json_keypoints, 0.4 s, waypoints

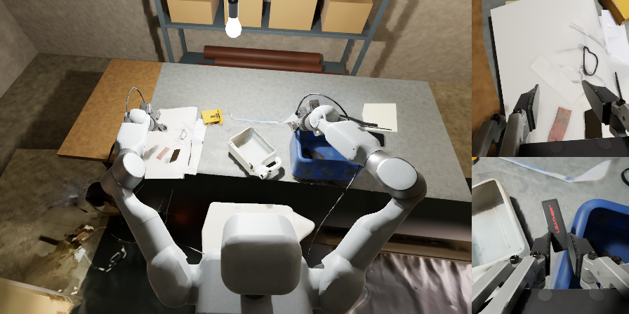R 705 -206 240, 49 15 -86, 27 -96 -1, 22. L 761 455 143, 50 -4 -87, -9 -100 0, 50. Camera -115 38 1240, 55 2 -84, 3 -100 -1
{"right": {"points": [646.0, -224.2, 342.5, 699.5, -186.1, 240.0, 710.7, -226.5, 239.3]}, "left": {"points": [701.6, 460.6, 247.2, 758.0, 420.5, 143.1, 764.1, 490.3, 143.1]}}

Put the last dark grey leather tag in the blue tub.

{"right": {"points": [655.5, -346.9, 325.3, 704.9, -316.9, 219.6, 712.3, -335.5, 219.7]}, "left": {"points": [701.3, 461.1, 247.0, 757.9, 420.2, 143.2, 764.1, 490.8, 143.0]}}
